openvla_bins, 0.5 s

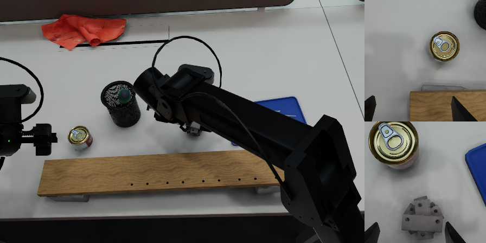R 20 -14 744, 19 5 98, 96 21 -19, 59. L -315 41 646, 7 6 100, 100 -2 -7, 66. Camera 691, -7 -53 -85

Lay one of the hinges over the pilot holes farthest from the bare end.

128 136 124 129 136 139 167 128 128 128 128 128 128 193
